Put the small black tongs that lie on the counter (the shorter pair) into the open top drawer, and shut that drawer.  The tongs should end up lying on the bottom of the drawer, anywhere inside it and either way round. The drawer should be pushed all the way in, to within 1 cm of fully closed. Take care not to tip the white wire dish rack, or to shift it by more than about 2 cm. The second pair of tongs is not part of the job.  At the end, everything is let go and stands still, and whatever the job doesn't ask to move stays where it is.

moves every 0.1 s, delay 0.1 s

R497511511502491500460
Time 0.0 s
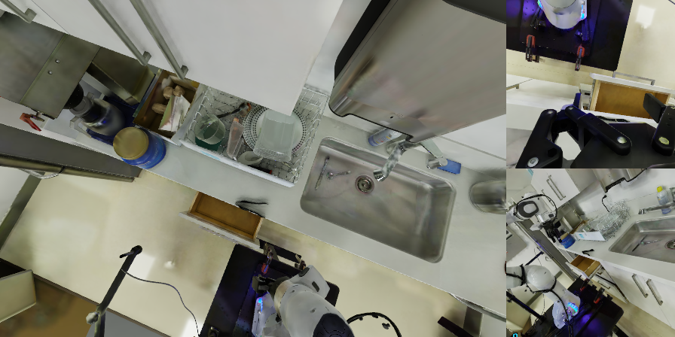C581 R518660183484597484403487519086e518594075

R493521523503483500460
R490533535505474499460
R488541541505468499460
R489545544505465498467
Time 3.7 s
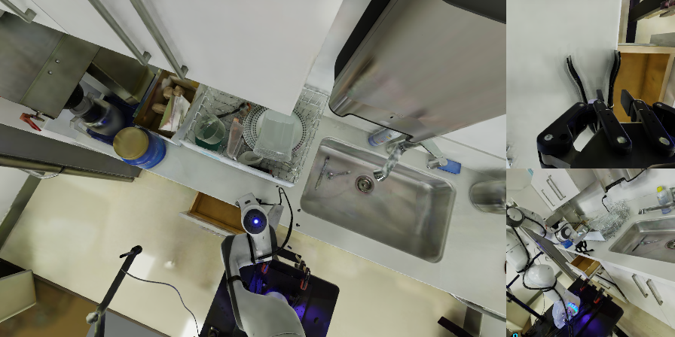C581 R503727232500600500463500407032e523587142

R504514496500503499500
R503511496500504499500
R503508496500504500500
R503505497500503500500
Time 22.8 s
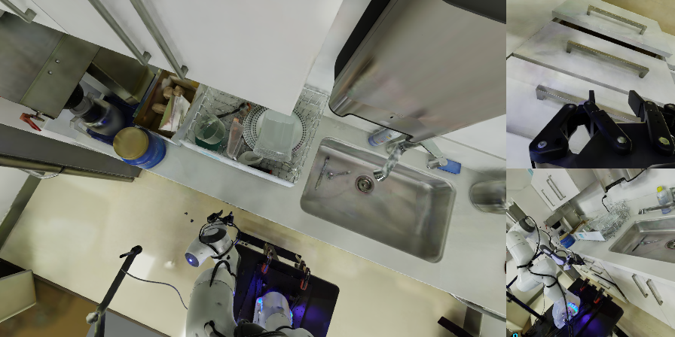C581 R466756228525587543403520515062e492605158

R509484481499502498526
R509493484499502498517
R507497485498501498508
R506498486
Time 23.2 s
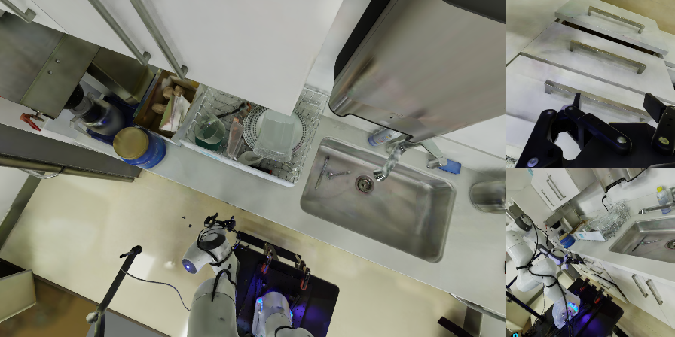C581 R467753225526587543403521515088e495601154

R504497489
R502496492
R500496496
R500497499
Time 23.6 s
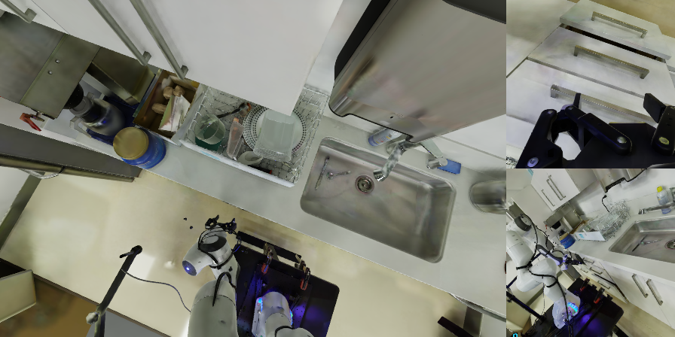C581 R468753223527587542404522516088e495600153

hold
hold
R499502501
R499502501
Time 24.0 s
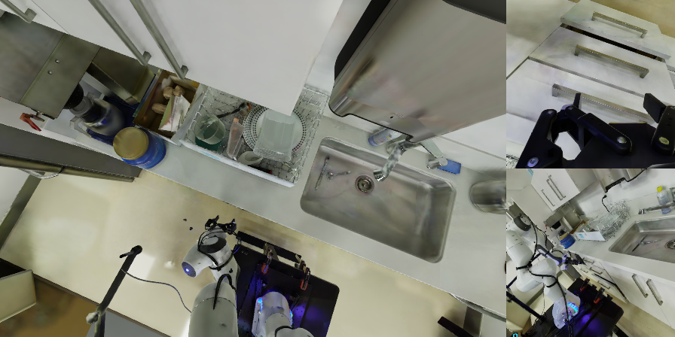C581 R468752223527587542404522515088e496599153

R499502501
R499502501
R499502501
R499502501
R499502501
R499502501
R499502501
R499502501
R499502501
R499502501
R499502501
R499501502
R499501502
R499500502
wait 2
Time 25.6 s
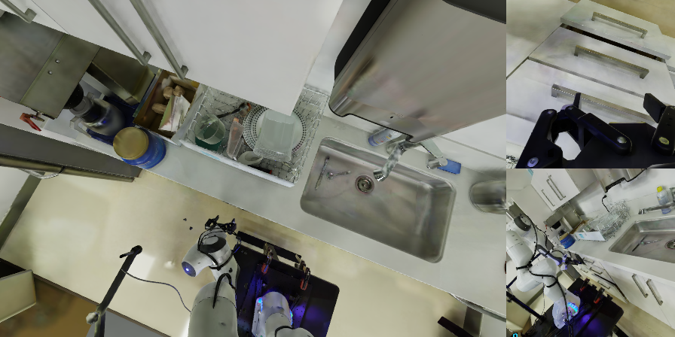C581 R468752223527587542404522515088e495600153

hold
hold
hold
hold
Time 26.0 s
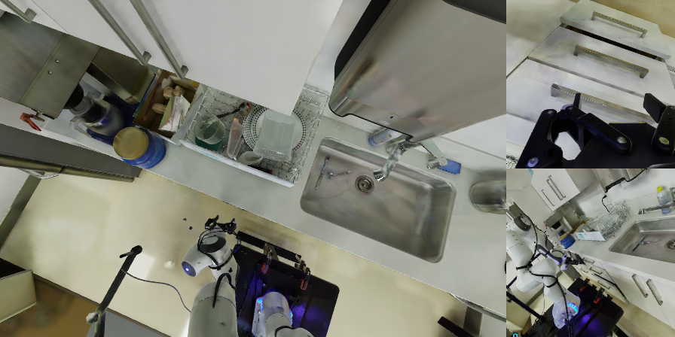C581 R468752223527587542404522515088e495600153

hold
hold
hold
hold
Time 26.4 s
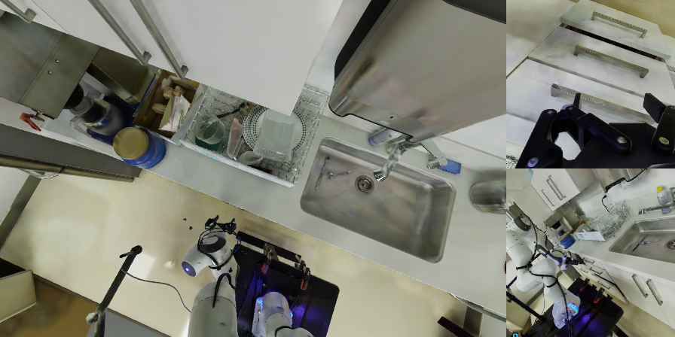C581 R468752223527587542404522515088e495600153

hold
hold
hold
hold
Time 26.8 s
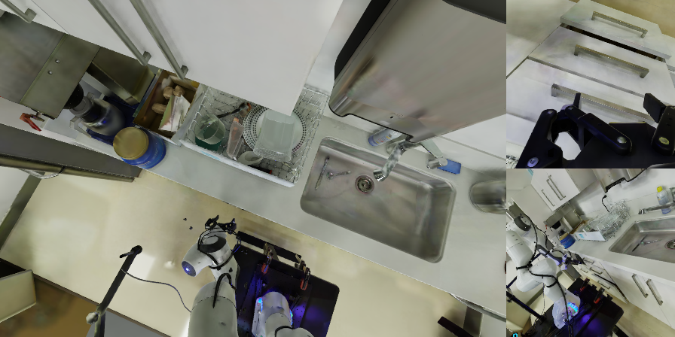C581 R468752223527587542404522516088e495600153

done
